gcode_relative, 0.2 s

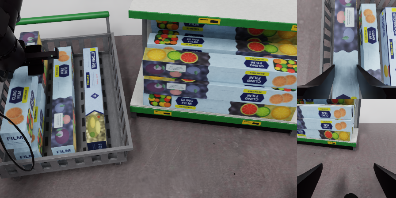R 240 -314 111, 97 -4 -26, -4 -100 -1, 92. L 509 234 159, 49 4 -87, 8 -100 -1, 36. Camera -48 18 617, 71 -6 -70, -8 -100 0

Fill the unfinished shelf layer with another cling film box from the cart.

T2 G91 G1 X-0.1 Y-0.3 Z-0.1 A0.2 B0.0 C0.0 S0.0
